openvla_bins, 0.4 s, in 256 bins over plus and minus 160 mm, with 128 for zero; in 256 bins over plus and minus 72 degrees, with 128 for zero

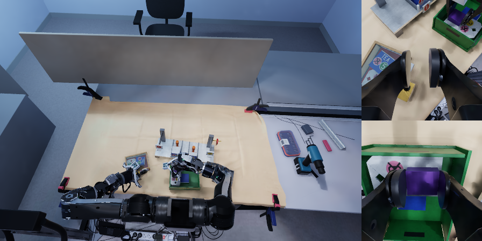R -35 313 1222, -27 55 79, 0 -82 57, 38. L -205 272 1127, 65 -16 74, 64 65 -42, 22. Camera 1255, 1 -55 -83

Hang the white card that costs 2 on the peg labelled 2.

162 115 106 136 140 169 76 128 128 128 128 128 128 64
